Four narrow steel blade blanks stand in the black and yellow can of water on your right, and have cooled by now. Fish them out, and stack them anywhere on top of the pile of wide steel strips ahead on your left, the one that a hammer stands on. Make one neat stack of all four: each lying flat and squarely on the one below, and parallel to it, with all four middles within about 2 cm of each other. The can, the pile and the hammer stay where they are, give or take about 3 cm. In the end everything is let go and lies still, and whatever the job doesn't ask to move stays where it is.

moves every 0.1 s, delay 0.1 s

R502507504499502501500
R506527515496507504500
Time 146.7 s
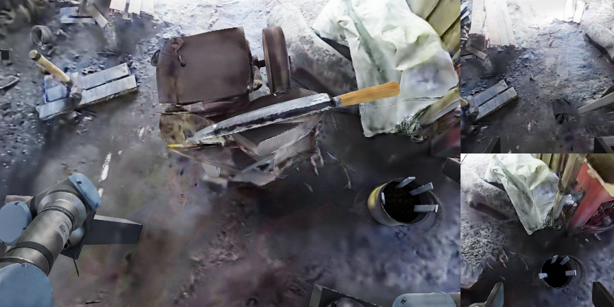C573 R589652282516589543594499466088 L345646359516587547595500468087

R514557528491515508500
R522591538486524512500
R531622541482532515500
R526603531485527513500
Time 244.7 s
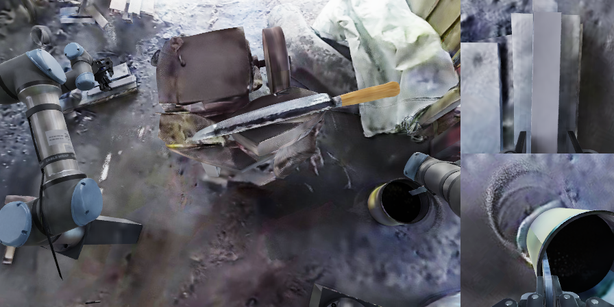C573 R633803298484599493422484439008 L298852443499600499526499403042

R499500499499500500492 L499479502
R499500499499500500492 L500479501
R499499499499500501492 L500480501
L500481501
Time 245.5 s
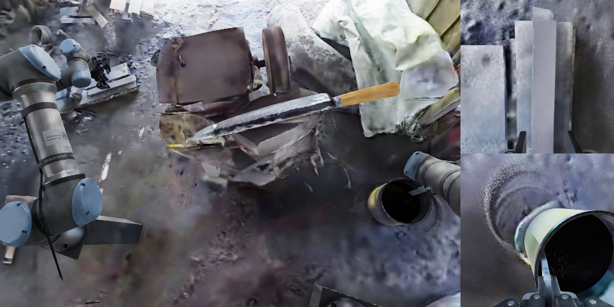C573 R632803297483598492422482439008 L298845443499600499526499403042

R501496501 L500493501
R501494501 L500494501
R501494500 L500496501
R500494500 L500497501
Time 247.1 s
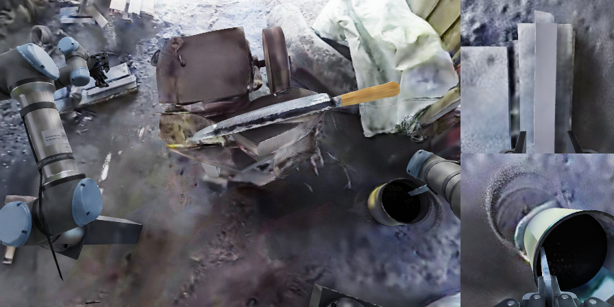C573 R632798297484598493422482439008 L298843444499600500525500403042

R500497500
R500498500
hold
hold
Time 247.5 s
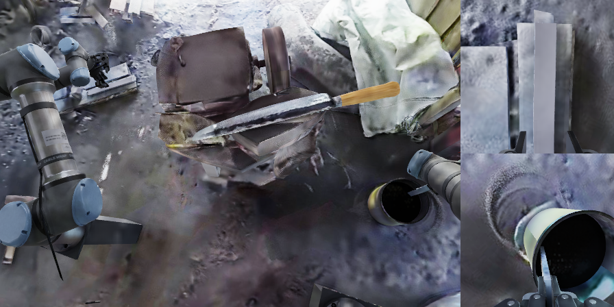C573 R632797297483598492422482439008 L298843444499600500525500403042

hold
R496495500500500499492
R486482501499500497492
R470463500498499494492
R452442497496498490492
R436424490495497487492
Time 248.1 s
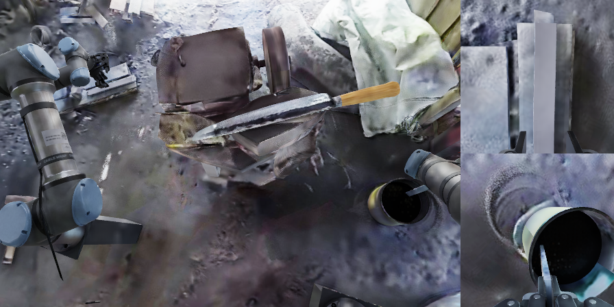C573 R629793298486599492422484439008 L298843444499600500525500403042

R424413479495496484492
R418409467496496481492
R419412456498496480492
R425420446500496479492
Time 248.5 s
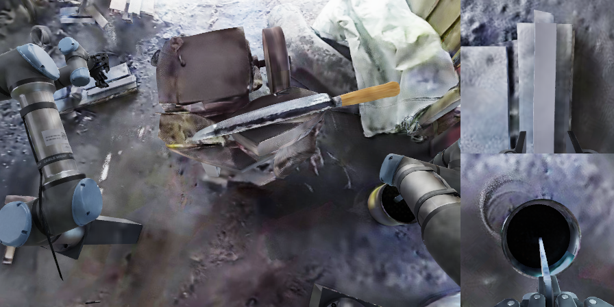C573 R612773294498599487422491438008 L298843444499600500525500403042

R436433442502496480492
R449447442503497482492
R462462448504497485492
R475475460504498489492
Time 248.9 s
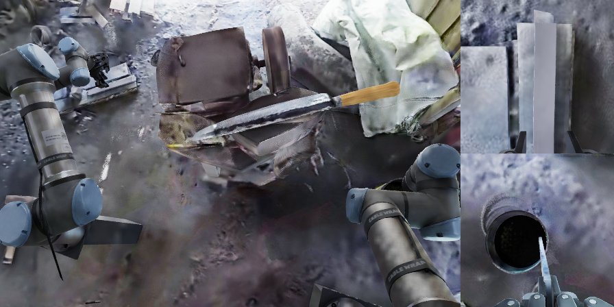C573 R596755281515598488424504435008 L298843444499600499525500403042

R485486473503498493492
R492493484502499496492
R496497491
R499499496
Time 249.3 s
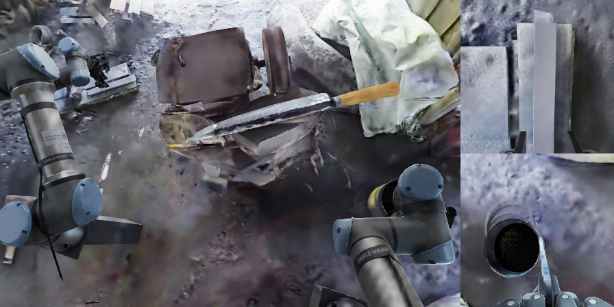C573 R591750274522597491426511434008 L298843444499600499525500403042

R500500498
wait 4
R496501502500499500492
R483505506499496501492
R465511512499490502492
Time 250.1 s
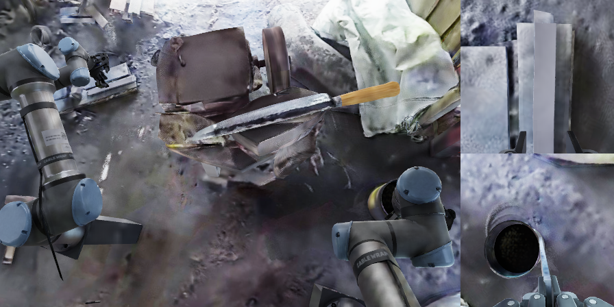C573 R590750273523597492426512434008 L298843444499600499525500403042

R442518518499484504492
R419524520499478506492
R398529518498472507492
R381533511497468508492
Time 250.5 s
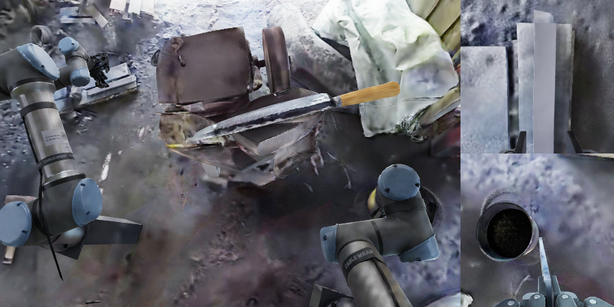C573 R576755278521598494436509424008 L298843444499600499525500403042

R370536500496464509492
R397528496497472507492
R395528484496470507492
R396528473496469506492
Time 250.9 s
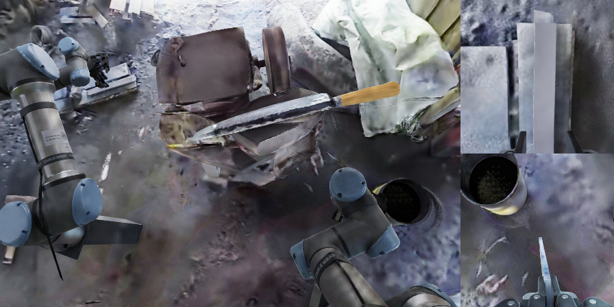C573 R550762279516599496456504410008 L298843444499600499525500403042

R392528461495467506492
R394528451494465506492
R404526445493467506492
R419522444494470505492
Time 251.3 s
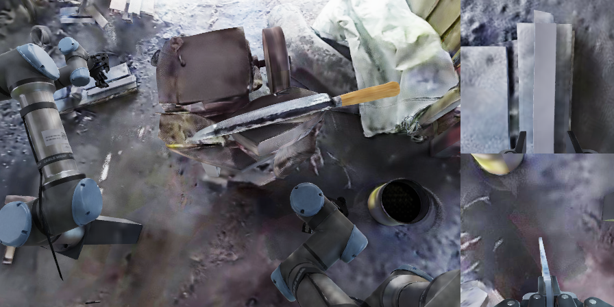C573 R525768272512599496481499402008 L298843444499600499525500403042

R436518450494475504492
R455513460496481503492
R471508473497488502492
R484505484498493501492
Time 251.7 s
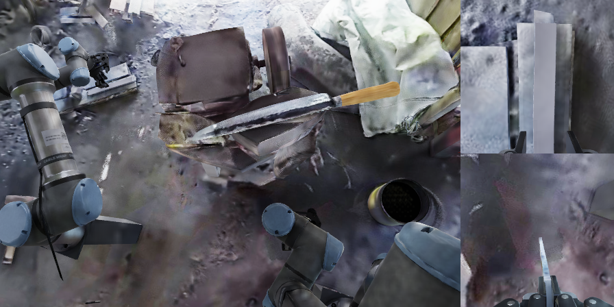C573 R507773259510599494504493400008 L298843444499600499525500403042

R492503492499497500492
R496501496
R498501498
hold
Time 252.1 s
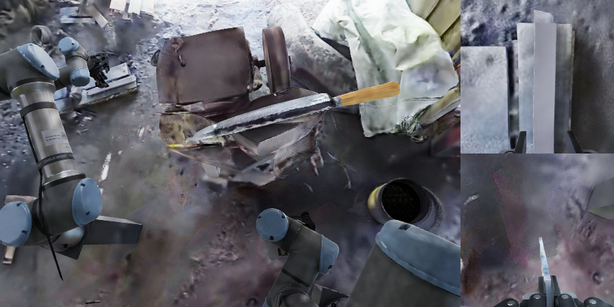C573 R505774257510599493507493401008 L298843444499600499525500403042

hold
hold
R488500508501497502492
R455502527506489507492
R407504553512478514492
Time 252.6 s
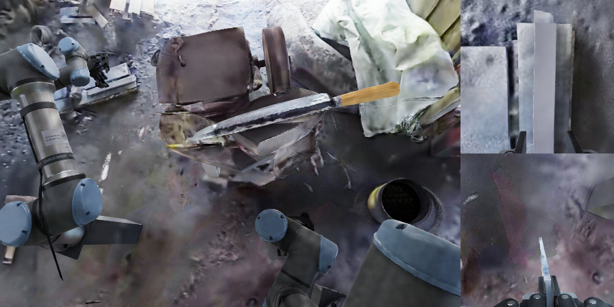C573 R504774257509599494508493401008 L298843444499600499525500403042

R354507578520466520492
R371506568518471518492
R402505551514478513492
R380507556519473515492
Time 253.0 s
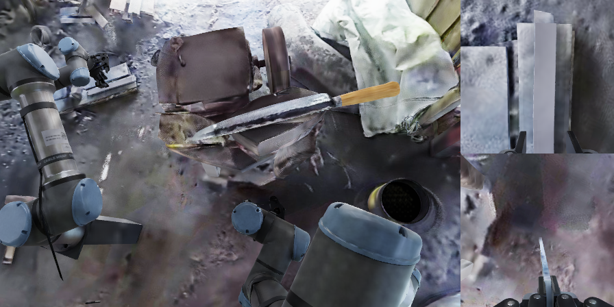C573 R475776273494600508531509405008 L298843444499600499525500403042

R349510564525467518492
R368508554523471516492
R399506540518478512492
R389508539521476514492
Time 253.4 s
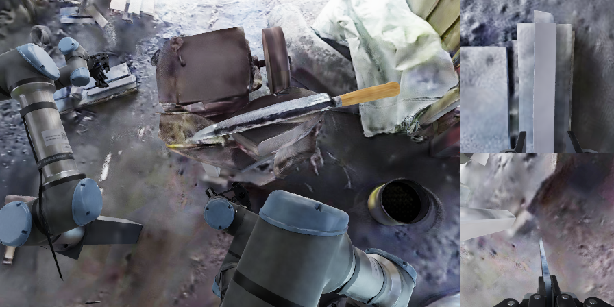C573 R448778285481596520548527416008 L298843444499600499525500403042

R378510538525473515492
R397508531521478513492
R398509527522478512492
R421507519518483510492
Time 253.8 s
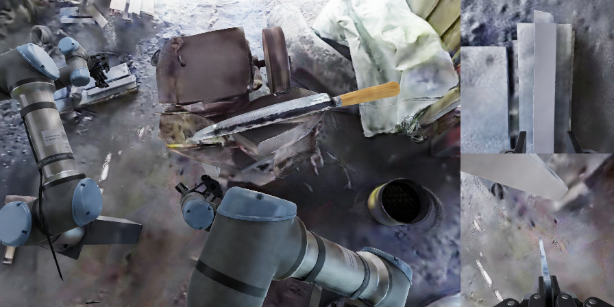C573 R422780294465589531559546433008 L298843444499600499525500403042

R445505513514488507492
R466502508509492504492
R482501505505496502492
R491500503503498501492
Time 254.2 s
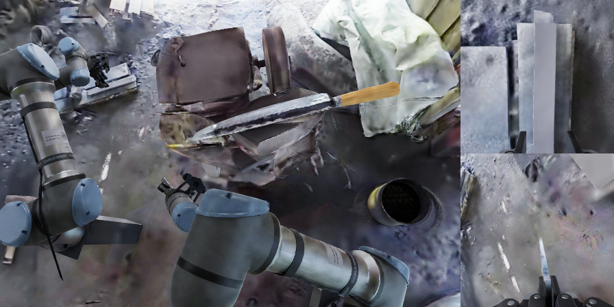C573 R407782297456582536562557447008 L298843444499600499525500403042

R496499502
R498499502
R499499502
hold
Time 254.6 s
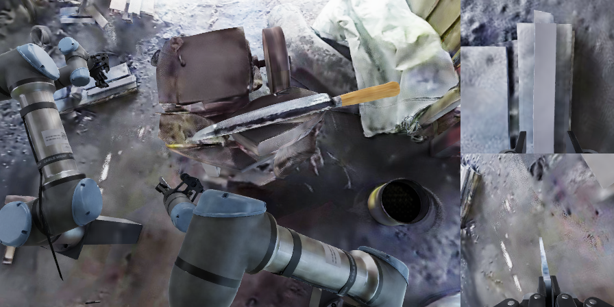C573 R405782298455581537563558449008 L298843444499600499525500403042

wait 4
L503500497499501499500
L512501487498504497500
L526500471495508494500
L543499450493514490500
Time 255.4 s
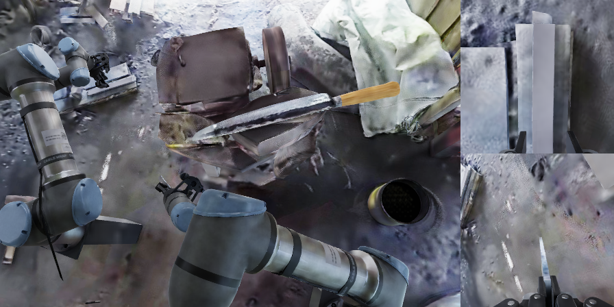C573 R405781298455581538563559449008 L299843442500600499524499403042

L562495428490519485500
L578490406488524481500
L565491421490520484500
L575485405490522480500
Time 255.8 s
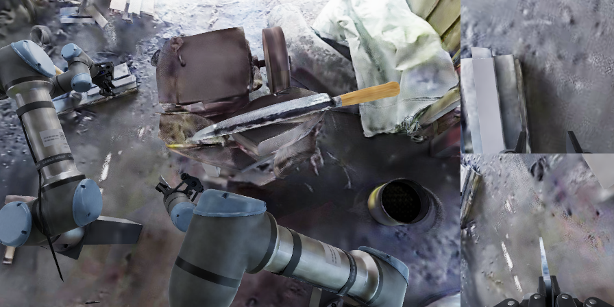C573 R405782298455581537563559449008 L314842425511599489507489401042

L584477389489524477500
L569479408491520481500
L580470390491522477500
L560476417493516483500
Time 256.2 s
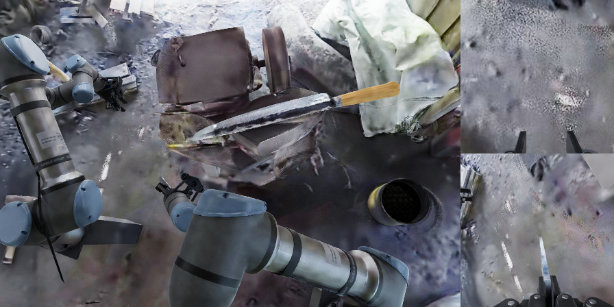C573 R405782298455581537563559449008 L329838405523595480489482402042

L572466396493519478500
L583454377492521474500
L568460397494517478500
L577449381494518475500
